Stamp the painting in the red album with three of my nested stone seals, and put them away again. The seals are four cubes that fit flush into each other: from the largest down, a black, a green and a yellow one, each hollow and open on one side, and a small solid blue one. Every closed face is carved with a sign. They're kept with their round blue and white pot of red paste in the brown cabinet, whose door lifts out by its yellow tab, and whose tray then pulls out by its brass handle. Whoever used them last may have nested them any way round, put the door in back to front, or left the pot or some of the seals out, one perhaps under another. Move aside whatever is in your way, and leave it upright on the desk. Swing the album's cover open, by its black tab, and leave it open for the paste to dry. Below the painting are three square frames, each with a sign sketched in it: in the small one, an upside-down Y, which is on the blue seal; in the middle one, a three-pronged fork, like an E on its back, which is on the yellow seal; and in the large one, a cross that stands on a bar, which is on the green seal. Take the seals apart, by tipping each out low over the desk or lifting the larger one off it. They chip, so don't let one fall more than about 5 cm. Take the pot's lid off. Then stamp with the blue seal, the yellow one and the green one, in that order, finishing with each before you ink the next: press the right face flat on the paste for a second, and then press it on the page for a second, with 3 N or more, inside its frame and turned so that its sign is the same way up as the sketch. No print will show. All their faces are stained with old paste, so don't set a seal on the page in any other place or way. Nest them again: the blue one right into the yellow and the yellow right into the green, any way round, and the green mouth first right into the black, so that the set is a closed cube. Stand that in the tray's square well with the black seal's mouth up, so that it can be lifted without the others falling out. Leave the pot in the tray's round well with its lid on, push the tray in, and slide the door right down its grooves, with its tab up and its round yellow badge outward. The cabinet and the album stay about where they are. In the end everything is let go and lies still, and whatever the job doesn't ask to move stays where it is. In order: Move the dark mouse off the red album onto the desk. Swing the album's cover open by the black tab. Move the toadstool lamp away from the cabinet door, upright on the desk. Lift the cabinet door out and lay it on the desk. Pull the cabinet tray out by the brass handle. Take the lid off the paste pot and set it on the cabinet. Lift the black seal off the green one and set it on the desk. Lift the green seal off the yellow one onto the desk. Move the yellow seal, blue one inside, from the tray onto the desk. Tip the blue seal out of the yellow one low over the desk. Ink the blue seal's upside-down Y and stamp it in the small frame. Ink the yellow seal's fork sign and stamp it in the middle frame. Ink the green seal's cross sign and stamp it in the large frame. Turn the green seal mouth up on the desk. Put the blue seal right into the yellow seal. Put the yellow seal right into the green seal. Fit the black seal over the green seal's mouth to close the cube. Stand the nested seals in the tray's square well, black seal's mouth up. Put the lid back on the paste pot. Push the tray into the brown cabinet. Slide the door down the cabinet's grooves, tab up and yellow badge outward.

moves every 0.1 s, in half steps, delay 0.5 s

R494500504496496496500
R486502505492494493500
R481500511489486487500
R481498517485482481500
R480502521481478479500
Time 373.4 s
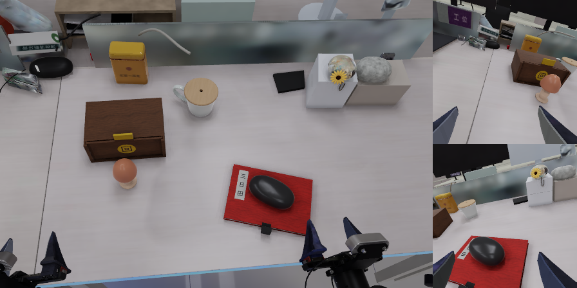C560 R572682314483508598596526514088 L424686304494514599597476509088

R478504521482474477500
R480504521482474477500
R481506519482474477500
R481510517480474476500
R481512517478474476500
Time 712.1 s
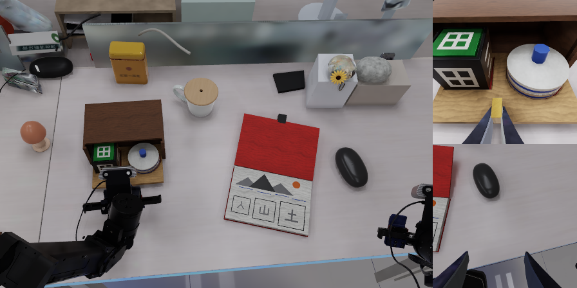C560 R610677312510576564599499485059 L460713351488546588599501513010

L498494534
L498494528
L499494520
L499494518
L501494518
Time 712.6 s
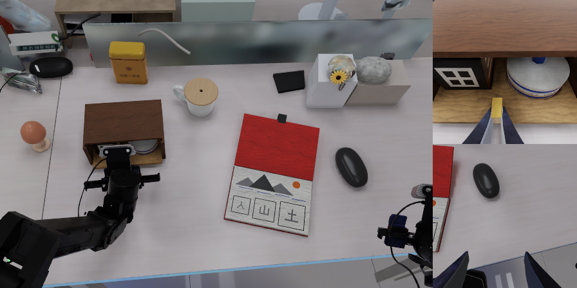C560 R610677312510576564599499485059 L458713362488546588599501513010

L501494518
L501494516
L499492514
L501492514
L501492510
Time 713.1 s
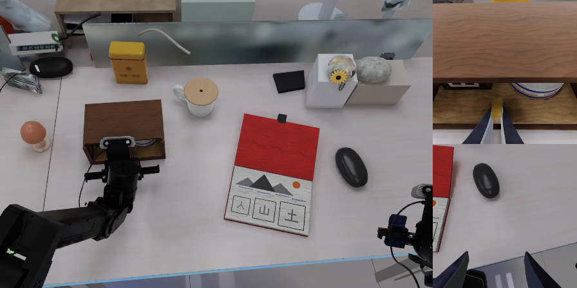C560 R610677312510576564599499485059 L458713366488546588599501513010

L501492510
L499492508
L499492508
L501492508504502500521
L501492508504502500521
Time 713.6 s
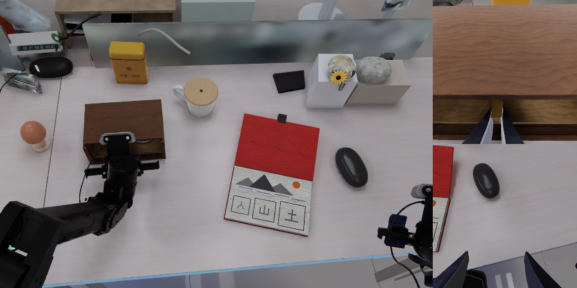C560 R610677312510576564599499485059 L457713369488546588599501513010

L502494506504502498517
L502506498
L504508496
L502508496
L502506496
L502504498
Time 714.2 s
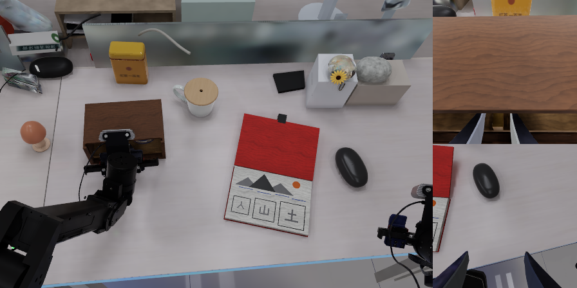C560 R610677312510576564599499485059 L457711370488544589599500514029

hold
hold
hold
hold
L503496488
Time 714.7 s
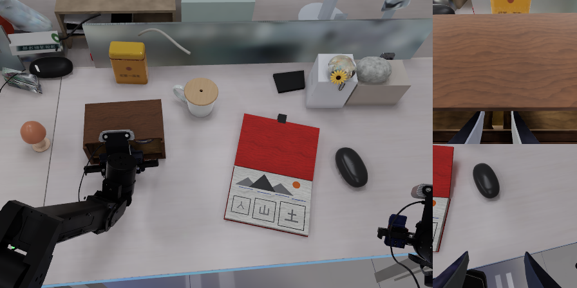C560 R610677312510576564599499485059 L457712370488544589599500513030

L504494476
L499490452496500500508
L493484435496498500508
L491488455498496500505
L475496460490498499526
L457500451482498499525
L450502444478498498515
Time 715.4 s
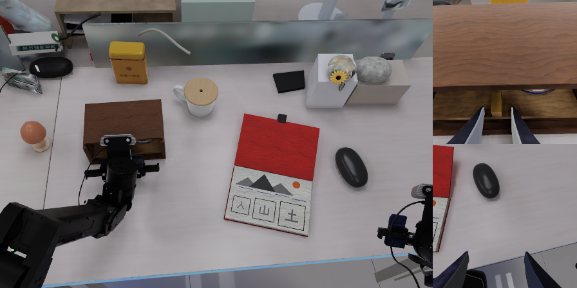C560 R610677312510576564599499485059 L458713366490546588599501511032

L450504442476500498507
L448506440474502498506
L446504442474502498500
L444504444472504498500
L442502444470504500500
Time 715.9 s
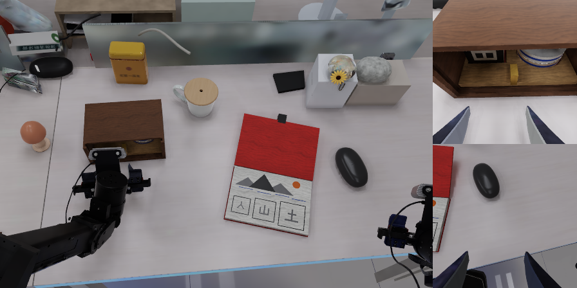C560 R610677312510576564599499485059 L451710353489554584599501512063

L448502446472504500500
L446504446470504500500
L442502446470504500500
L447500454472504500500
L447498458472504500500
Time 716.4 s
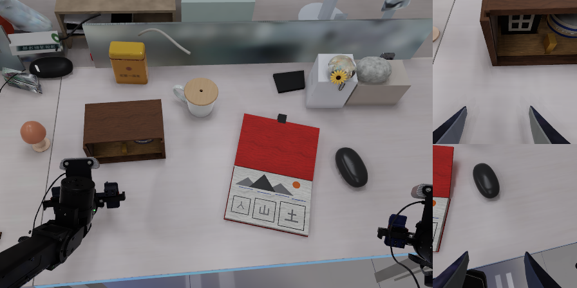C560 R610677312510576564599499485059 L438710340492569572599501511068

L443496458470506498500
L447496460474504498500
L447496462472506498500
L440496464470506498500
L446498468474506498500
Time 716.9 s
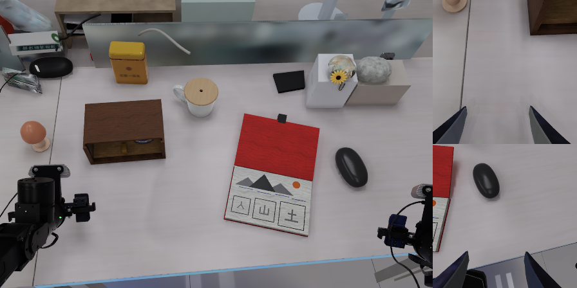C560 R610677312510576564599499485059 L425710330493583556600502510068

L446500466470506498500
L442498468468506498500
L446498472472504498500
L448498472470506496500
L438496473468506496500
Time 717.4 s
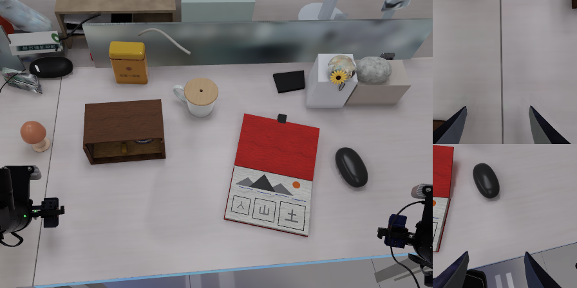C560 R610677312510576564599499485059 L410708323494592538600503508068

L446496476472504498500
L445498478470504498500
L441496482468504496500
L443496482472502496500
L455496483474502496500
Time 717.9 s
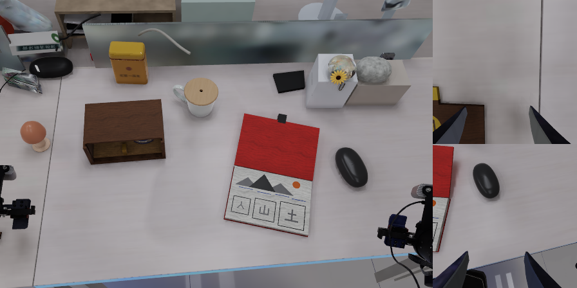C560 R610677312510576564599499485059 L396707319497598518600502505068

L461496487476504496500
L465496489478504496500
L471496488480502497500
L479496488484502497500
L487496487488502497500
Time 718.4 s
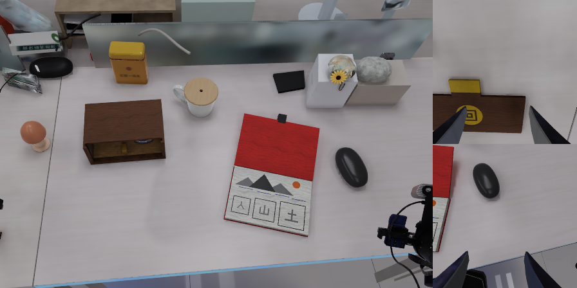C560 R610677312510576564599499485059 L383707318498600501600502504068

L489496489490500497500
L489496491490500499500
L489498491490500499500
L489496489490500497500
L487496491490500497500
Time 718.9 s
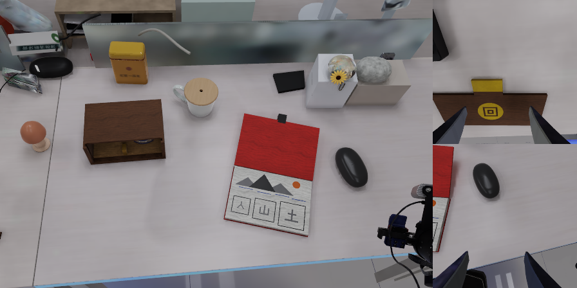C560 R610677312510576564599499485059 L375707318499599489600501502068

L491496489490502497500
L499498488492502497500
L503496488494500498500
L503496490
L503496490
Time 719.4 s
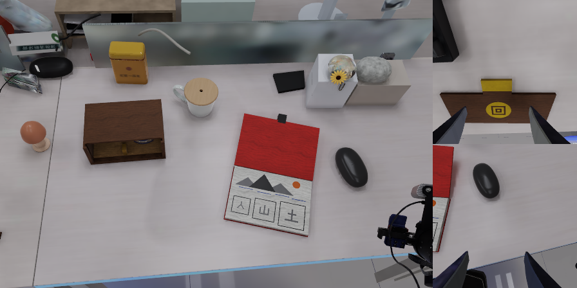C560 R610677312510576564599499485059 L372706319499599485600501502068

L503496490
L503498492
L500498496
hold
hold
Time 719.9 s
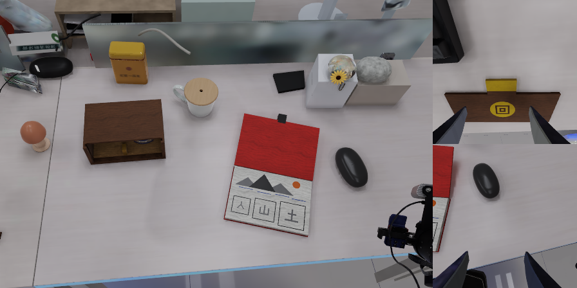C560 R610677312510576564599499485059 L371706319499599484600501501068

L498512502
L496522506
L496540504
L498554504
L500550500
